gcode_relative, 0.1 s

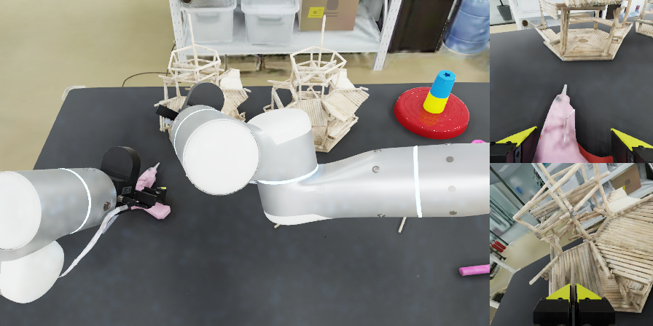R 737 183 118, 80 29 -52, -5 -84 -54, 3. L 627 265 17, 66 -25 -71, -35 -94 0, 72. Camera 94 41 690, 67 2 -74, 0 -100 -2

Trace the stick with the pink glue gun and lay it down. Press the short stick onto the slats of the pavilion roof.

T1 G91 G1 X0.4 Y-0.3 Z-1.8 A0.0 B0.0 C0.0 S0.0
T2 G91 G1 X0.0 Y0.0 Z0.0 A0.0 B0.0 C0.0 S30.2
